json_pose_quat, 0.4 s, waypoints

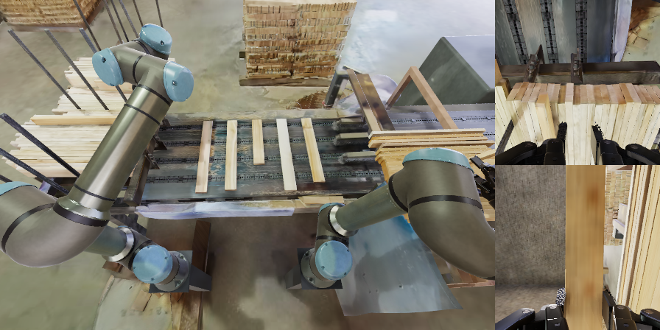R 242 -732 427, 95 30 1, 0 0 -100, 37. L 461 353 476, 3 52 -86, -100 7 0, 26. Camera -119 -33 1041, 53 1 -85, -2 -100 -2
{"right": {"position": [0.242, -0.732, 0.427], "rotation": [0.573, -0.568, 0.418, -0.418], "gripper": 0.037}, "left": {"position": [0.461, 0.353, 0.476], "rotation": [0.196, -0.658, 0.703, 0.183], "gripper": 0.026}}

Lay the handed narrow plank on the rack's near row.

{"right": {"position": [0.364, -0.633, 0.428], "rotation": [0.624, -0.620, 0.337, -0.336], "gripper": 0.000}, "left": {"position": [0.399, 0.221, 0.476], "rotation": [0.226, -0.500, 0.824, 0.139], "gripper": 0.043}}
